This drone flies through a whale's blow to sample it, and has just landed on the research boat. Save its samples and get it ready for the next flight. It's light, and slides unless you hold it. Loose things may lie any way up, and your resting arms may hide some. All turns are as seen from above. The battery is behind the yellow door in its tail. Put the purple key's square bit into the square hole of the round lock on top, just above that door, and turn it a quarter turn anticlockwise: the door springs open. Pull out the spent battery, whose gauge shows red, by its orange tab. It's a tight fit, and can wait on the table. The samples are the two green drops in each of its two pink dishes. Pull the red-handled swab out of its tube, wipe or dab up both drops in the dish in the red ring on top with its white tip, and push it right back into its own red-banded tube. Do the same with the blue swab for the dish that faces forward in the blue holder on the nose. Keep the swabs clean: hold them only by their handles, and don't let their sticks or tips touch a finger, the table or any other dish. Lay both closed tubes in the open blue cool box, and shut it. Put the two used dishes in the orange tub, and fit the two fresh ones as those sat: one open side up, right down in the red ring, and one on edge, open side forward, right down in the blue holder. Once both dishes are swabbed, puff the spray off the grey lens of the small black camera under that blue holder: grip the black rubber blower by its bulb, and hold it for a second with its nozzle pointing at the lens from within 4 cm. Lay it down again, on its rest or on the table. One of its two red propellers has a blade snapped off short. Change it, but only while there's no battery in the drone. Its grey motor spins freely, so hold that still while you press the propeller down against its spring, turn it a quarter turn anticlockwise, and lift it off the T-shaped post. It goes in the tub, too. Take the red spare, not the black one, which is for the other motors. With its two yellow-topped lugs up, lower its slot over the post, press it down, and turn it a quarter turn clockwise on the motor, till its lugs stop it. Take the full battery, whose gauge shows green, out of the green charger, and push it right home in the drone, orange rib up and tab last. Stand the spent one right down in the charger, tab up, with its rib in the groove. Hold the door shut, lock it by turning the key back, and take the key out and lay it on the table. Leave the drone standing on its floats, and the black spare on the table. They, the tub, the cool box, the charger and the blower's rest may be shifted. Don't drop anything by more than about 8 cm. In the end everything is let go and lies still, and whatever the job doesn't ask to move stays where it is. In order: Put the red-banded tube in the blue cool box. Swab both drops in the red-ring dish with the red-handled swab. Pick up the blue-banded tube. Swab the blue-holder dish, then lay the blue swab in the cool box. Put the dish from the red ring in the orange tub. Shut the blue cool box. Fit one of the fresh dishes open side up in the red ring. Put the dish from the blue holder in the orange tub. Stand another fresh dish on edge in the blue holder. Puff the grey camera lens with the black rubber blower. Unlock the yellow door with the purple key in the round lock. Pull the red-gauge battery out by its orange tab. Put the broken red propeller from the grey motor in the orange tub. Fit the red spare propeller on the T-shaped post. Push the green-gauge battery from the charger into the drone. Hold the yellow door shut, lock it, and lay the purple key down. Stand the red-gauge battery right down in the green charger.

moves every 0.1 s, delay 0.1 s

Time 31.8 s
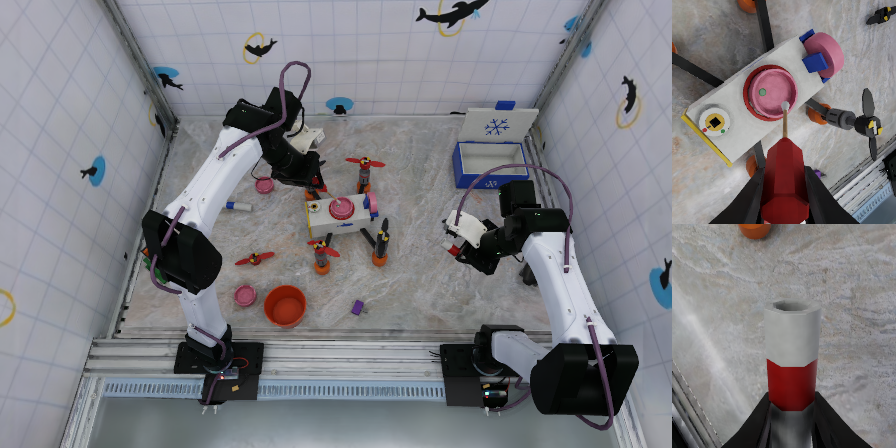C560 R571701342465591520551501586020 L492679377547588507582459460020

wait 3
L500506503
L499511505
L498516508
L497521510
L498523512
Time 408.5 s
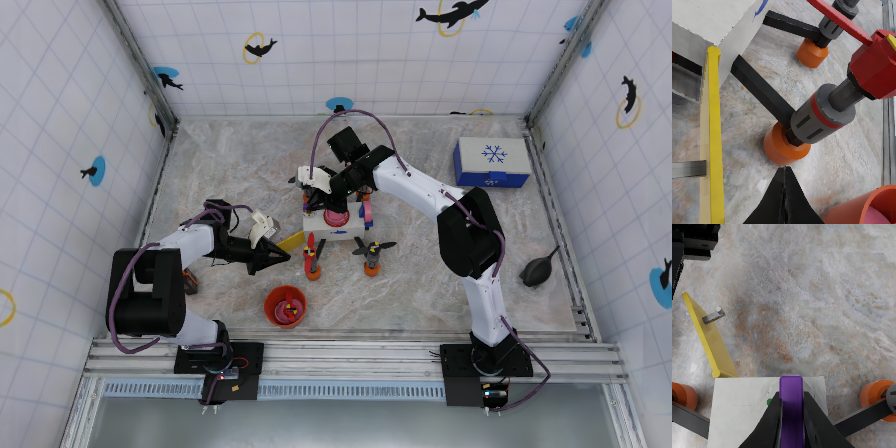C560 R484704378430571495494501600010 L472716350585552507531459414000

R500498500501500500490
R500498500501500500490
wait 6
R501501499500500497490 L492500510
R503504498500501494490 L484500520499501500500
R502503498500501492490 L480500531
R502504498500501491490 L479500537
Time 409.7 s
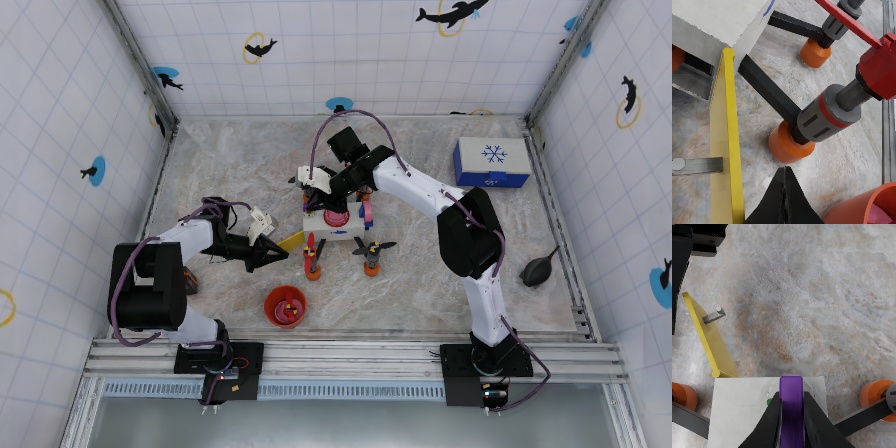C560 R484704378430572496494501600010 L469716355585552506532458415000

R502503499499500491490 L486501535
R503504499498500491490 L492501535
R503506499497499491490 L500502536
R503511500497500491490 L506503537
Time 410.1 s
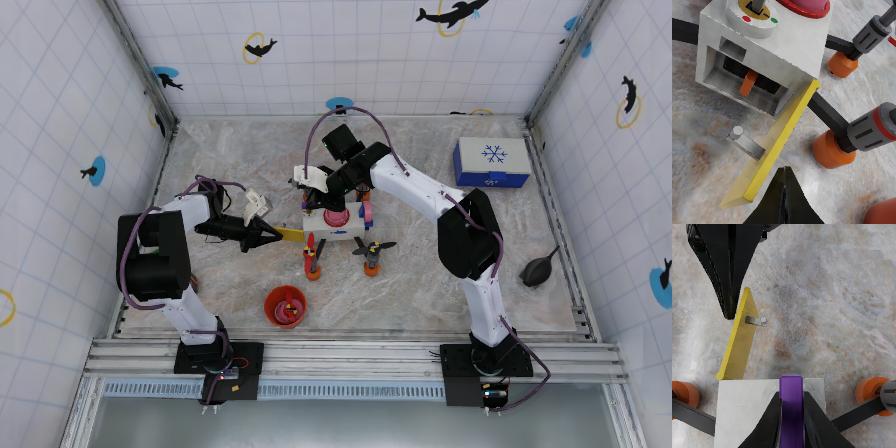C560 R484702378434575497495499600010 L466715365585552506531459414000

R504513502497500490490 L514503535
R505513503498500490490 L523504533
R505511504499500490490 L525504529
R505511503499500490490 L525504526
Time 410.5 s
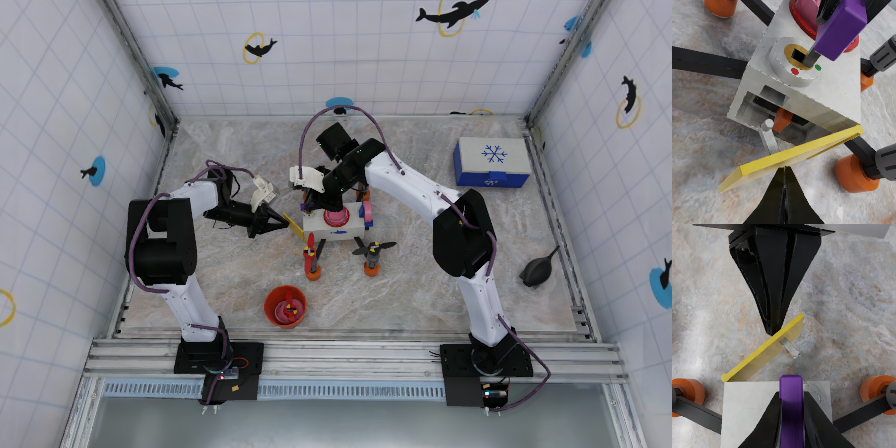C560 R483702377438578496494501600010 L472715374585552503529458414000

R505511503499500491490 L521504522
R505511503499500491490 L518504519
R506511503499500491490 L511504517
R505510504499500491490 L506504515
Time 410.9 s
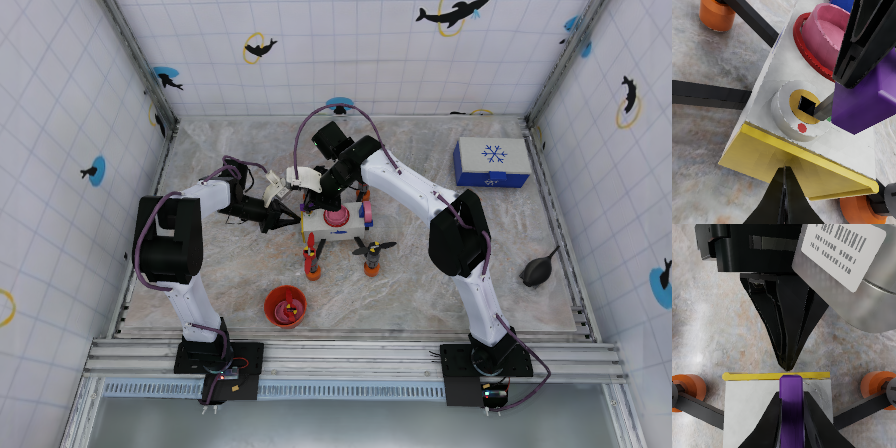C560 R483702377441581496494501600010 L477715376585553503530457415000

R503507507501500494490 L504504513
R501506509502500497490 L504504511
R501508509502502497490 L504504510
R500509509503505498490 L504504510
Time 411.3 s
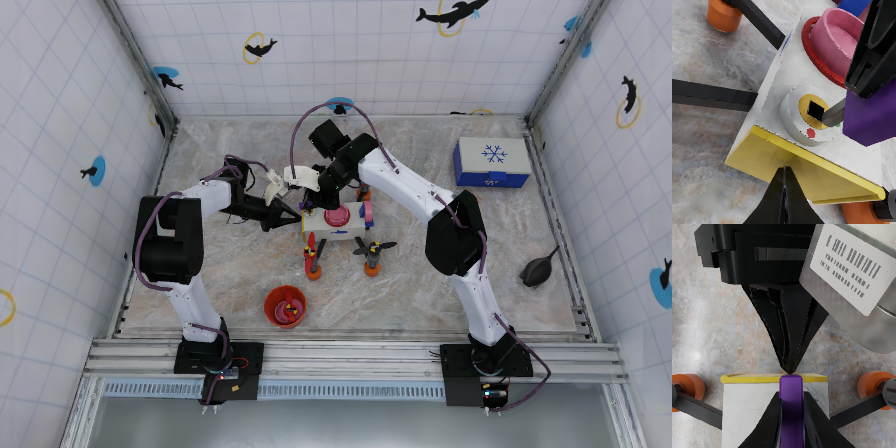C560 R482702377443582497495500600010 L477715377585553505532457416000

R500509510503510498490 L503503509
R501508509502515498490 L503500506
R503506508501519497490 L503498504
R504506508501522497490 L502497502
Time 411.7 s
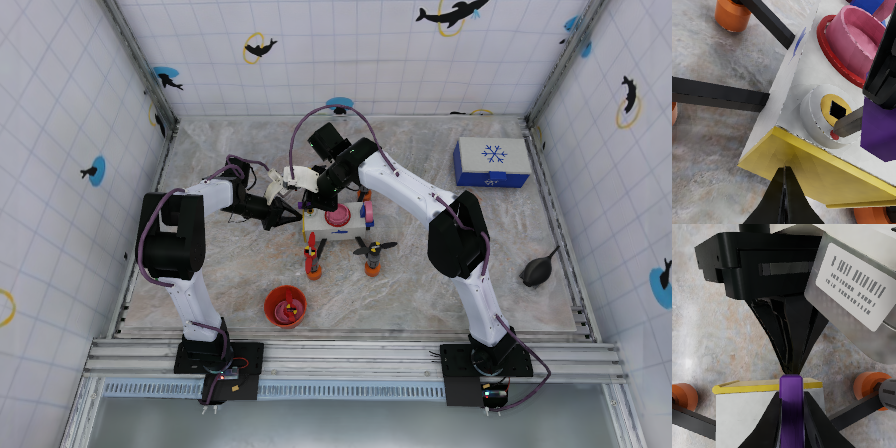C560 R482702378443582502501498600010 L478717379585553505532457415000

R505506508500524497490 L502497502
R506506508500526497490 L502498501
R507506508499528497490 L501498500
R508506508499530498490 L501498500
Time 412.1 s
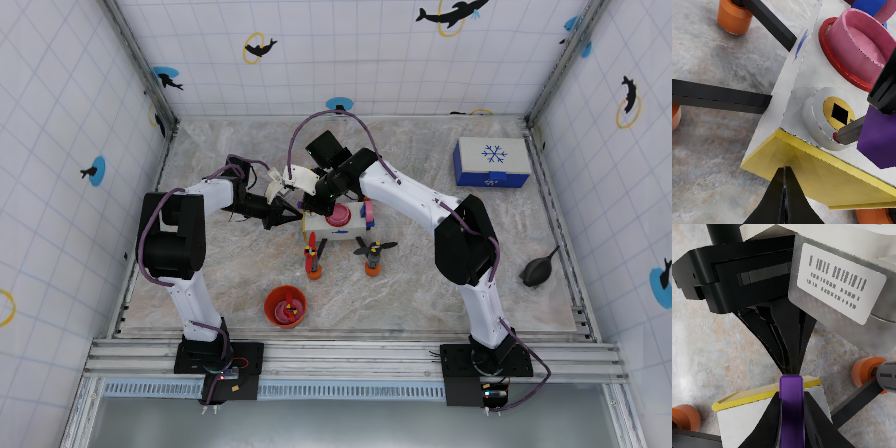C560 R481702378445582516524497597010 L478717379585553505532458415000

R508506508499531498490 L501498499
R509506508499531497490 L501498500
R510508507498532497490 L501498499
R511509506498532496490 L501498499
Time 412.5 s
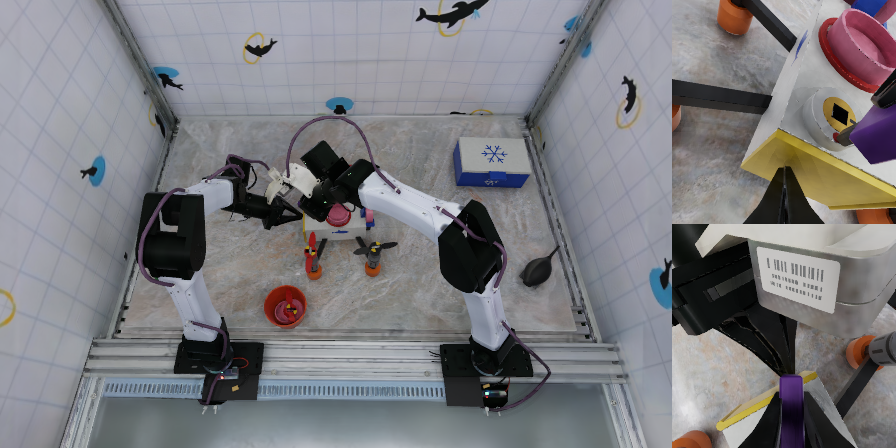C560 R481702378450582529548498588010 L478717379585553505532458415000

R513510505498532496490 L501498499
R515511504497532495490
R515511503497532495490
R516511503497532495490
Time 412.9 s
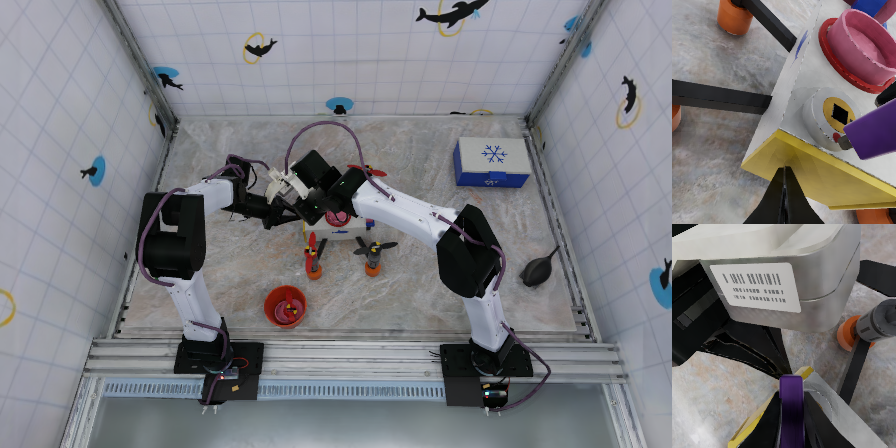C560 R481702378458582539567499574010 L478717379585553505532458415000

R516512503497532494490
R516511504498532494490
R515511506499531494490
R514508509500530494490
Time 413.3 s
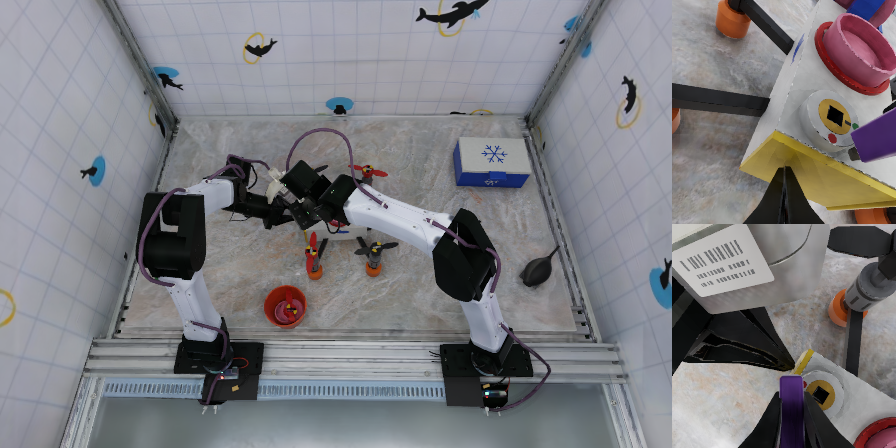C560 R482704375470584545584501555010 L479716379586551505530458415000

R513505512501529495490
R512503512502528495490
R514505510502526495490
R514506508502525494490
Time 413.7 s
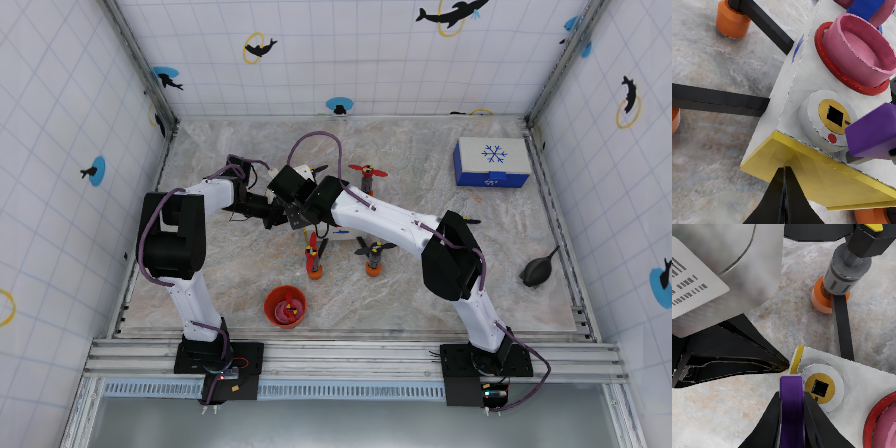C560 R482704376481584550594501534010 L479716379586551505530458415000

R515506508502524494490
R514505509502523494490
R515505508502522493490
R516505508502521493490
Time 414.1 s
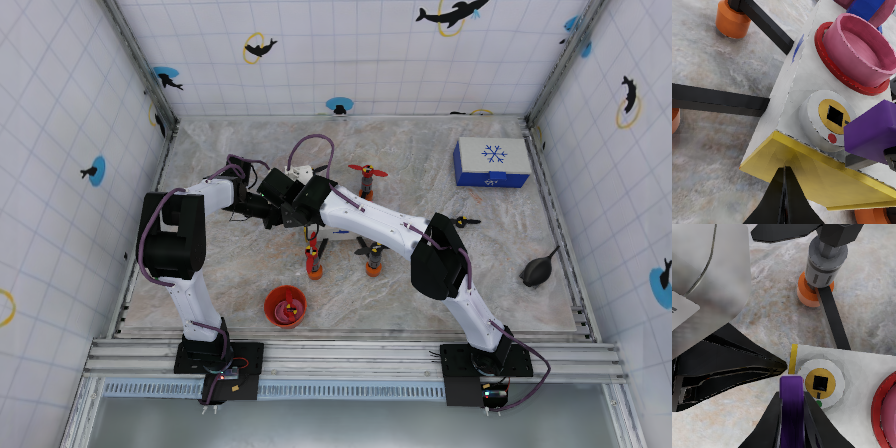C560 R481704376490585552599502516010 L479716379586551505530458415000

R517505507502519492490
R518506506502518492490
R514505507502517494490
R510505508502516496490
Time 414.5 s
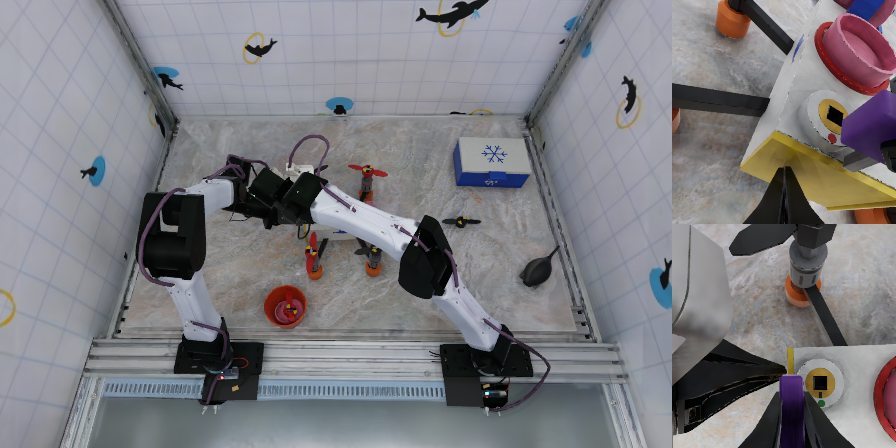C560 R480703376497585553600504499010 L479716379586551505530458415000

R510505508502512496490
R513506507502509494490
R515507506502506492490
R513506507502505493490
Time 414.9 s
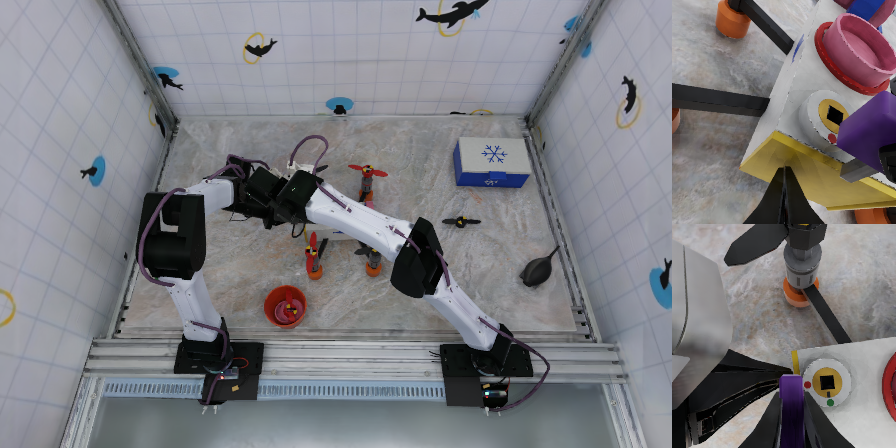C560 R480703377499585553599506492010 L479716379586551505530458415000

R512506507503504493490 L494497500
R512506507503504493490 L490494500
R511505507502503493490 L487491499
R508503505502502495490 L489492500
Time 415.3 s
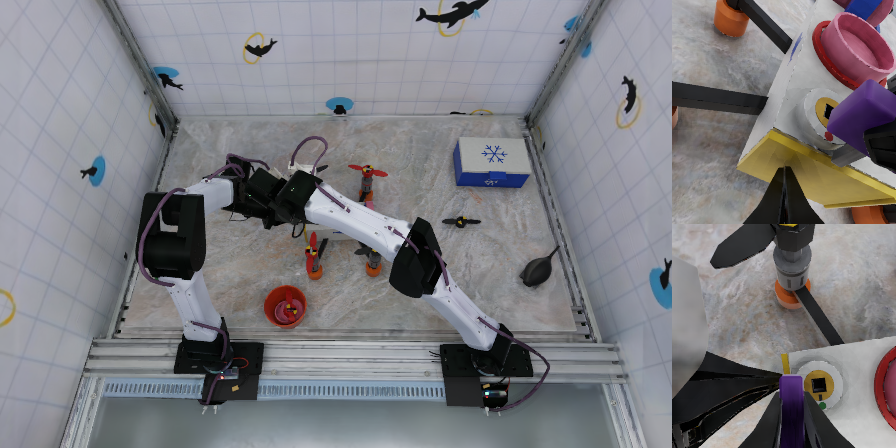C560 R481704377503584553599503490010 L478715379585552504530457415000

R507501504501501497490 L489492500
R507500502501501497490 L490491499
R506500501 L489489500
R505500500 L489489500
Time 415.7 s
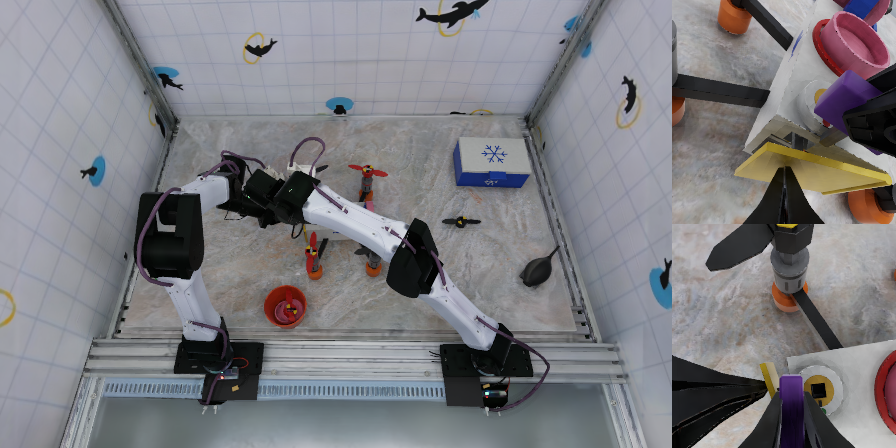C560 R481704378504584554599502489010 L476714379585552504531456415000

R505501500 L489488500
R505501500 L491489499
R504501500 L493491499
R503501499 L496492499
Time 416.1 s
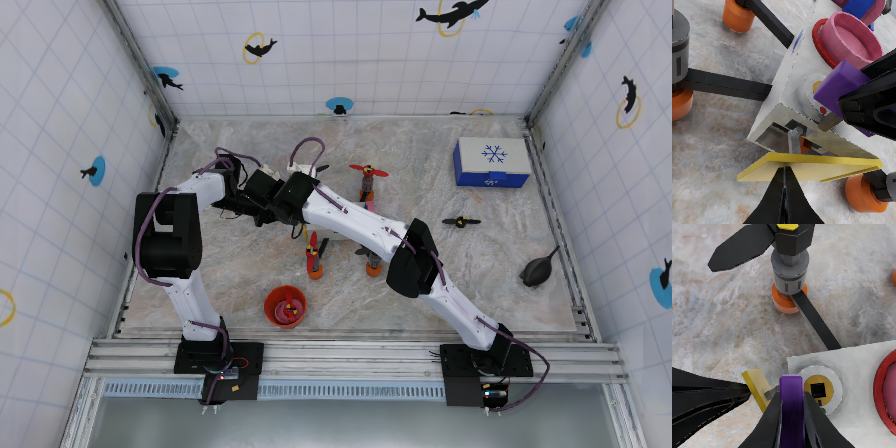C560 R481704378505583555599501489010 L473713379585552504531456415000

R503502499 L497492500
R503502499 L497492501
R502502499 L497492501
L497493501
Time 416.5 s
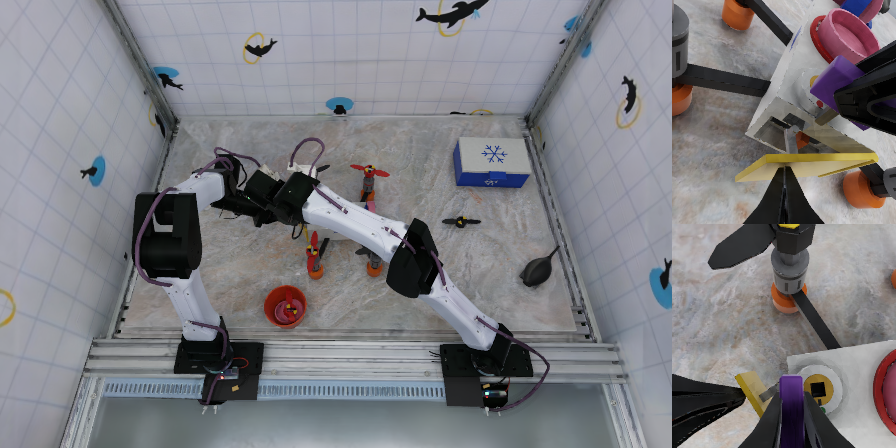C560 R482704378506583555599500489010 L473713378585552504531457415000

L498494501
L499497501
hold
hold
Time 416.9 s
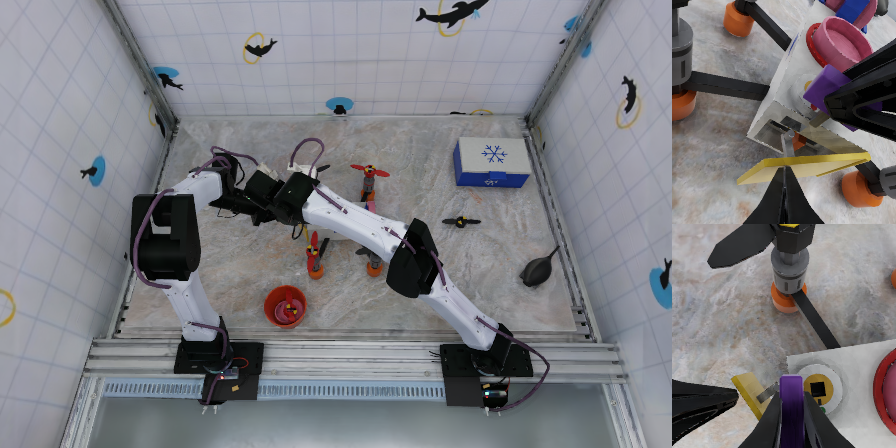C560 R482704378506583555599500489010 L472711379585552505530458414000

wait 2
R501493499
R501485499
R501483499
R498485502500498502490
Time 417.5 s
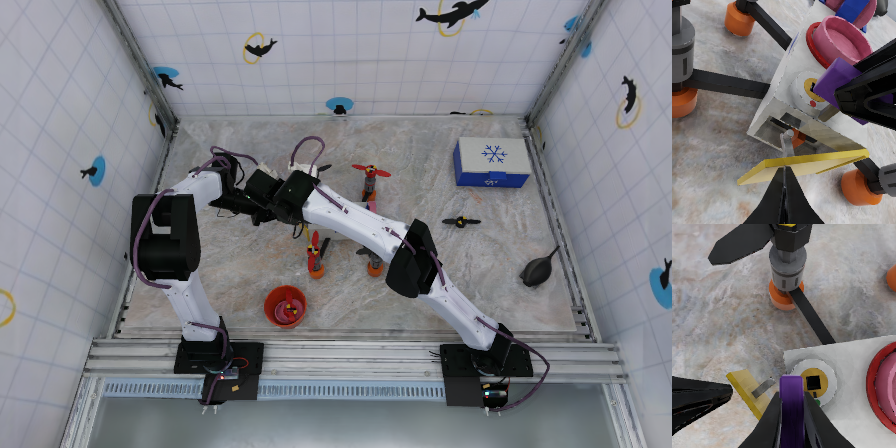C560 R484701377508584554599498489010 L472711379585552505530458414000

R495493503500496502490
R491496504501494503490
R489496503501491505490
R486493504502489507490
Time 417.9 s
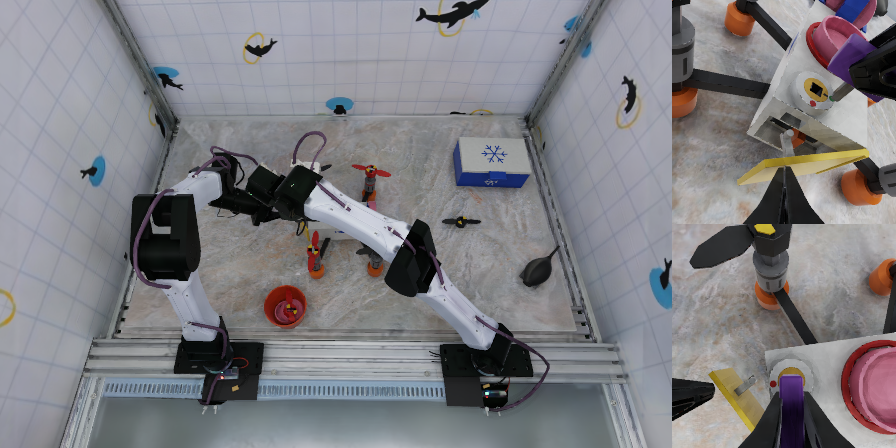C560 R486702377511584553599493490010 L472711379585552505530458414000

R484489505502486509490
R481488506502484510490
R479488506501482511490
R477488506501480511490
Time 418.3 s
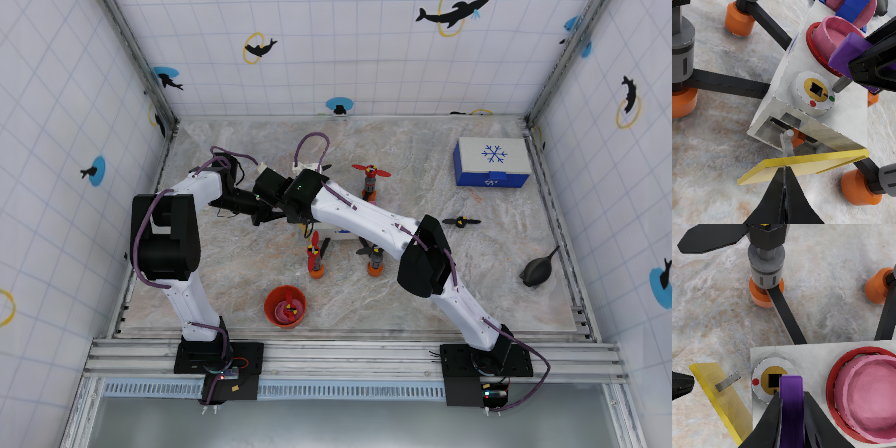C560 R489702377508584553600490501010 L472711379585552505530458414000

R476488506501478512490
R475486506501477513490
R472480507502475515490
R472480507502473514490
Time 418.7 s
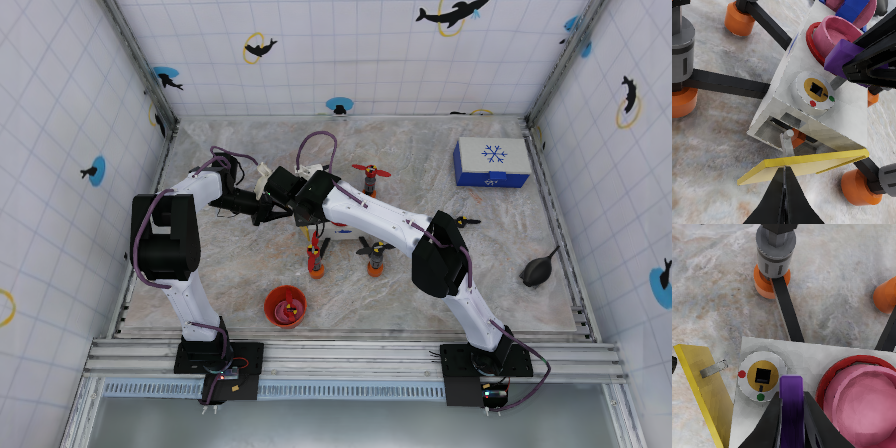C560 R491704376502586551598489516010 L472711379585552505530458414000

R473480506503471514490
R473480506503469513490
R473480506503468513490
R473480506503467513490
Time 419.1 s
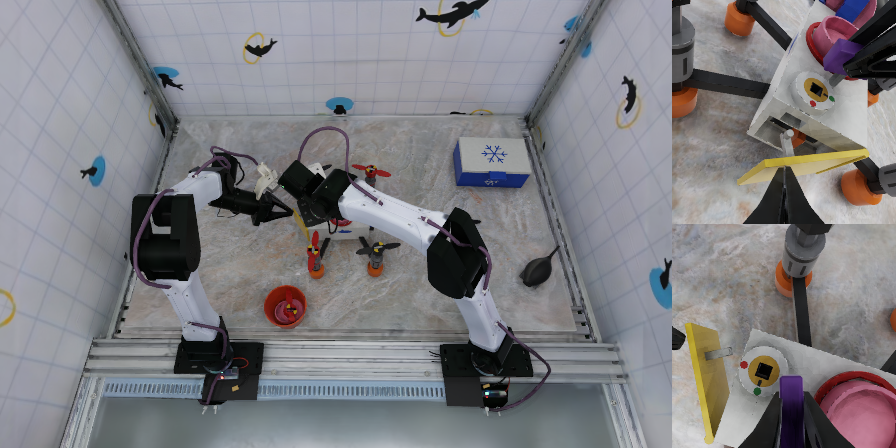C560 R492704377488588546591492540010 L472711379585552505530458414000

R473480506503467513490
R474480506503467513490
R475480506503466513490
R475480505504466513490
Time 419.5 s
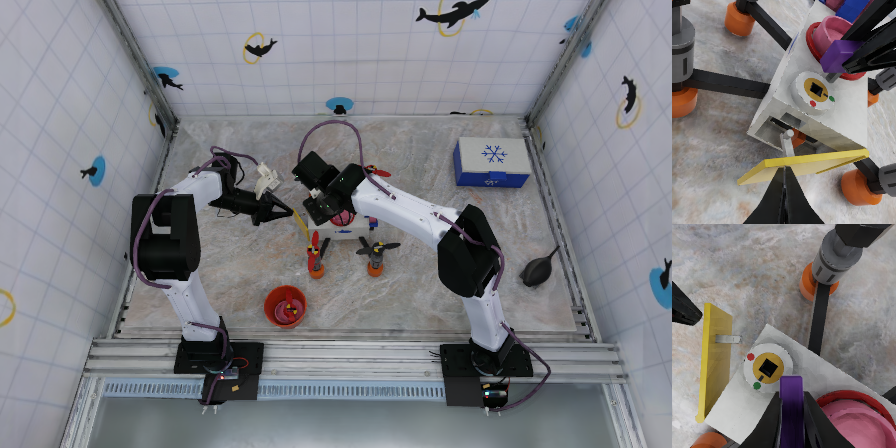C560 R492704378475589537578496562010 L472711379585552505530458414000

R476480504504466512490
R477480503505466512490
R477480503505466512490
R478480503505466512490
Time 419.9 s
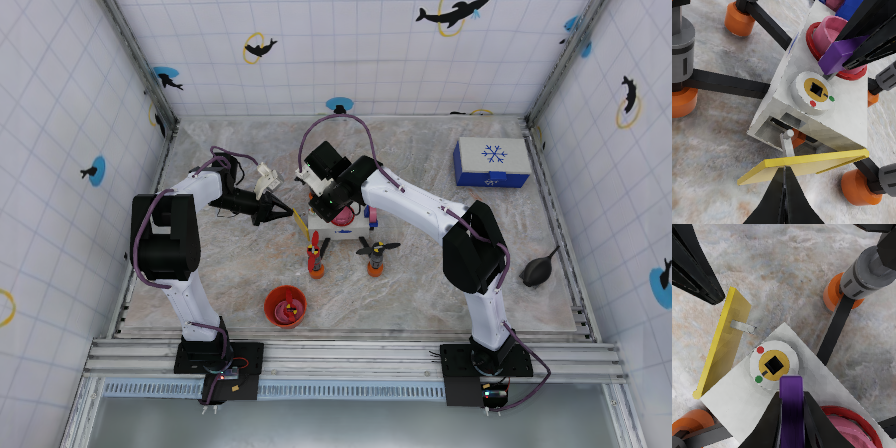C560 R493704378466589529562499578010 L472711379585552505530458414000

R477480502504466512490
R475480501503465512490
R472479501503465513490
R472480501503465513490
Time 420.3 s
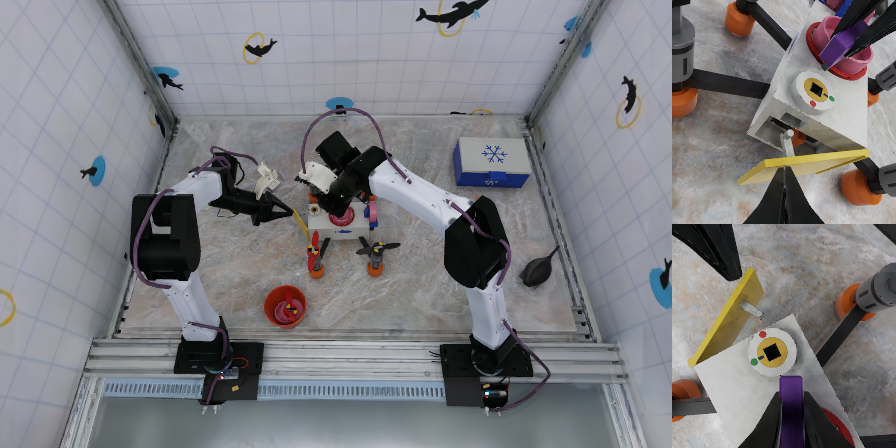C560 R494704379458590516538501593010 L472711379585552505530458414000

R473481499503466513490
R473482499503468513490
R474483498503472513490
R476484498503475513490
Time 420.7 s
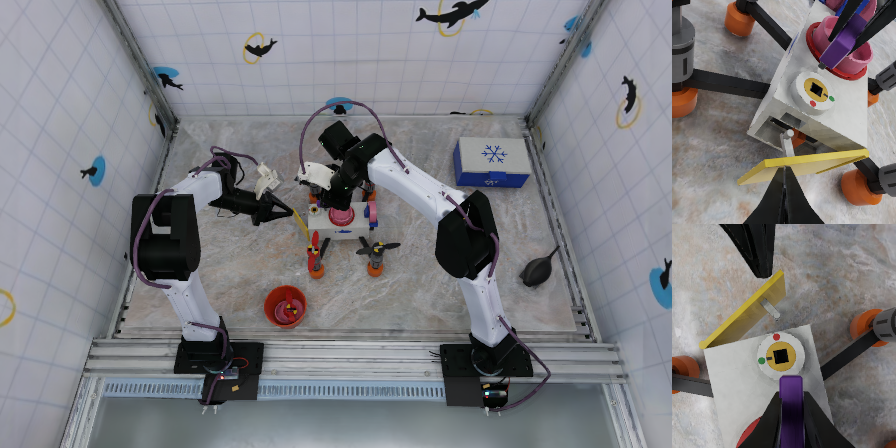C560 R493704380455589504514503599010 L472711379585552505530458414000

R477485499503481514490
R477485501503486516490
R476485502503490515490
R476485503503492515490
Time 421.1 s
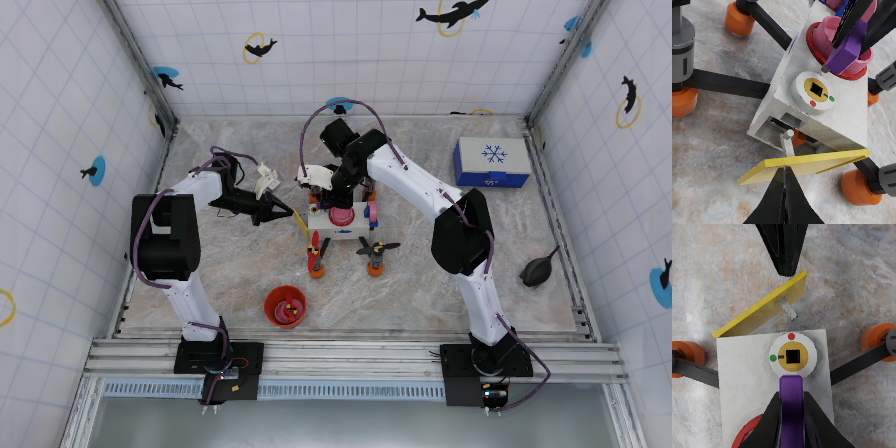C560 R493704379454589499504504600010 L472711379585552505530458414000

R476486503503493514490
R476486503503494513490
R476485504504494513490
R478486505504495513490
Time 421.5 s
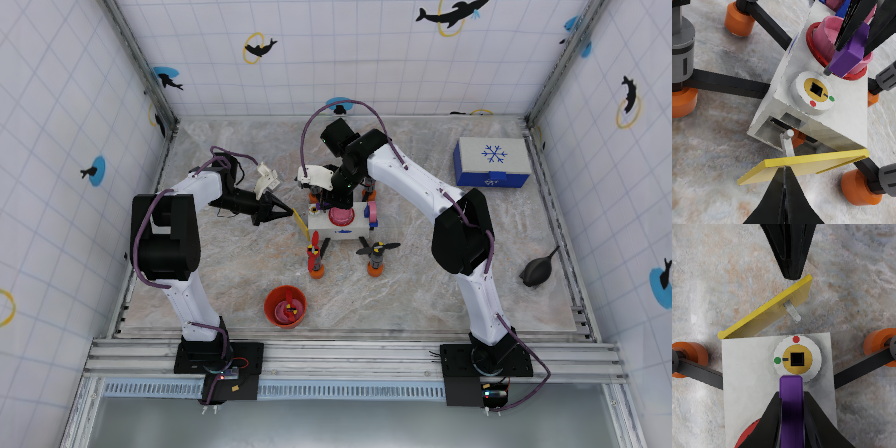C560 R492703378451587497502504600010 L472711379585552505530458414000

R480487505504496511490
R484490504503497509490
R490493502502498505490
R494496501501499503490
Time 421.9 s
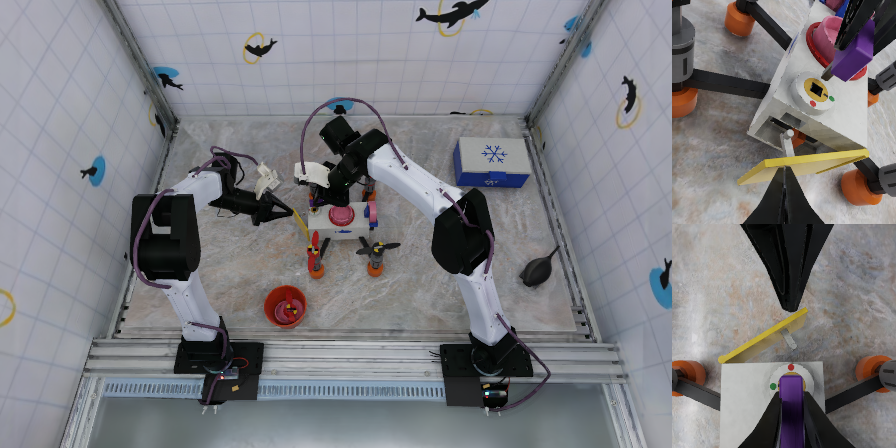C560 R488701379444583498498502600010 L472711379585552505530458414000

R497498501
R499499501
hold
hold
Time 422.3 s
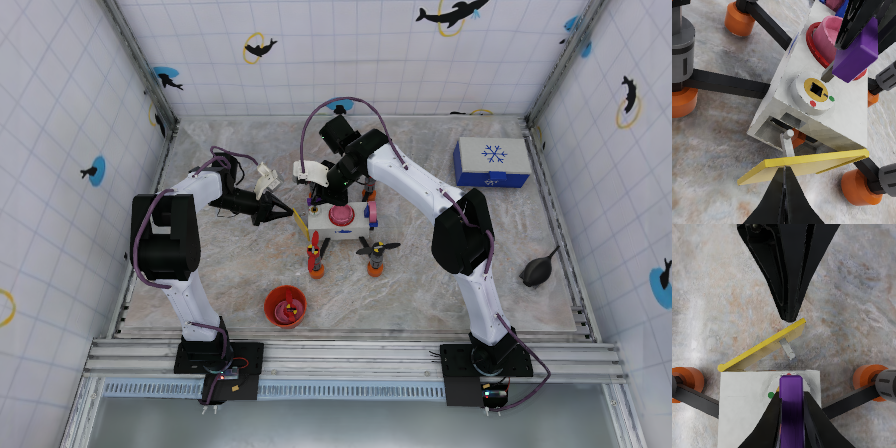C560 R487700380443582498498501600010 L472711379585552505530458414000

R498501500
R496503500
R497503501
R498502501
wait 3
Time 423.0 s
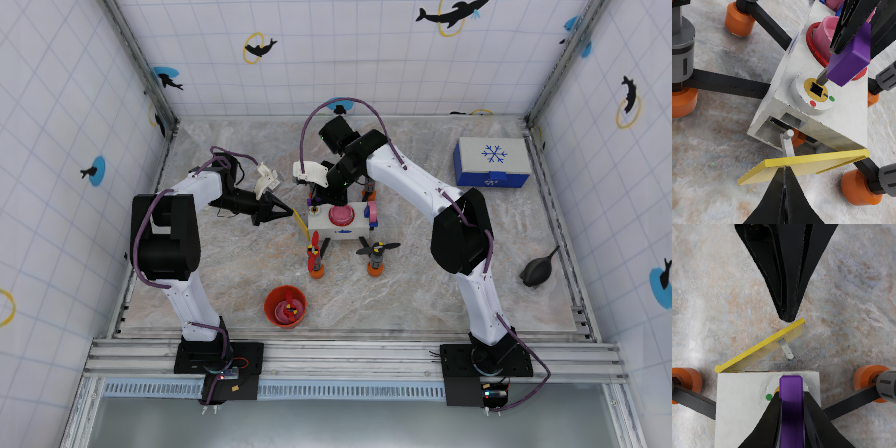C560 R487701380443582498498501600010 L472711379585552505530458414000

hold
R498501500
R497503499
R498505499
R499507499
R501510499
R502513499
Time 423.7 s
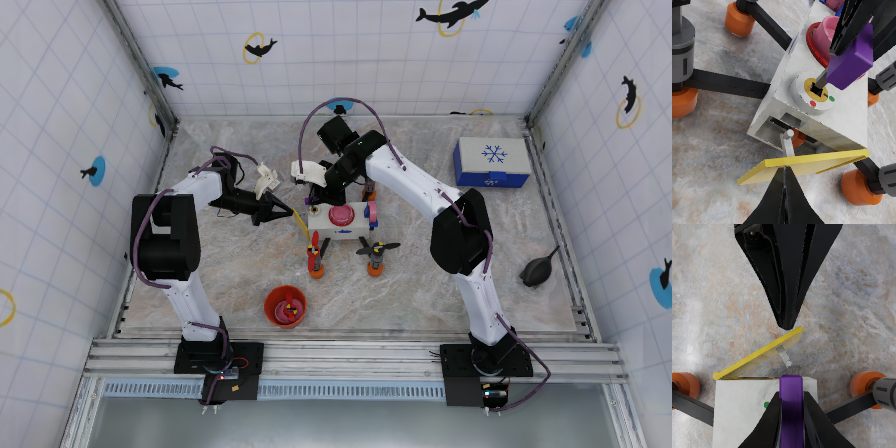C560 R486700380442581499497499600010 L472711379585552505530458414000

R503514497498501498490
R504513496498501497490
R504512496498501497490
R504510496498501497490
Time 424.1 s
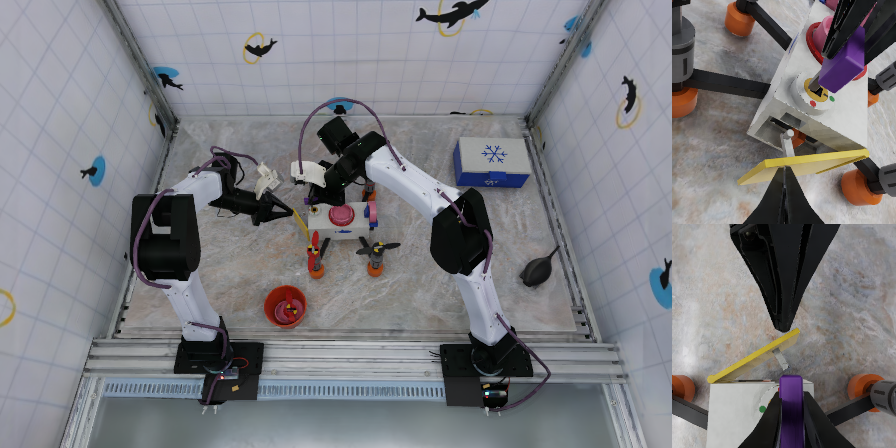C560 R485701381441581499497499600010 L472711379585552505530458414000

R504510496498501497490
R504511496498501497490
R504509497498501497490
R504506498
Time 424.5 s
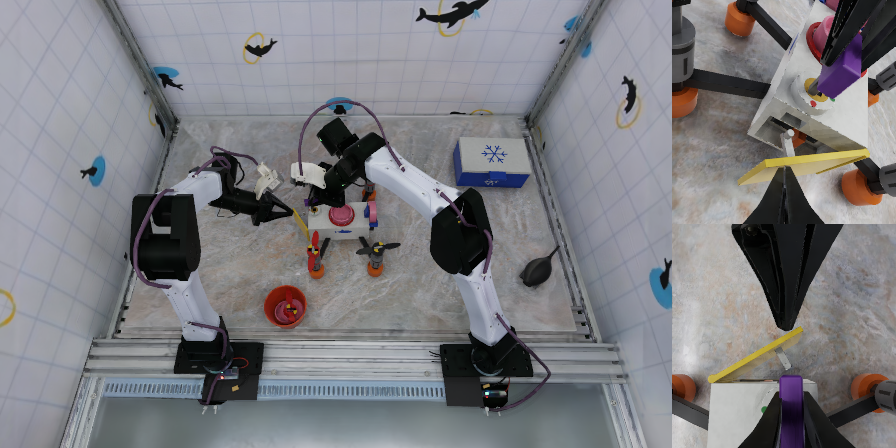C560 R485702380441581499497499600010 L472711379585552505530458414000

R504506498499501498490
R504506498
R504506498
R504506498498501497490
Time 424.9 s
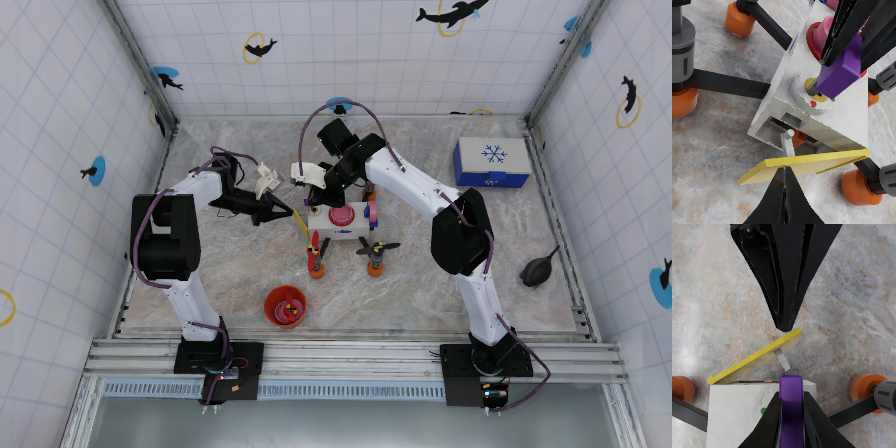C560 R485702380441581499497499600010 L472711379585552505530458414000

R504506498498501497490
R504506498498501497490
R503505498
R503505498
R502505498
R502505498
R502504498
R502504498
R502504498
R502504498
R502504498
R502504498
R502504498
R503503497
R504502497
R505502496
R506502496
R507502495
R508502495
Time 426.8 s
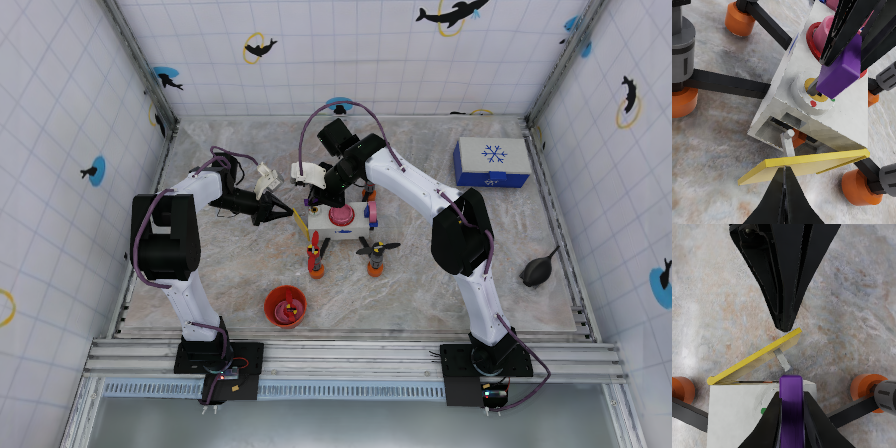C560 R485702380441581499498499600011 L472711379585552505530458414000

R508502494
R509502494
R509502494
R509502494498500497490
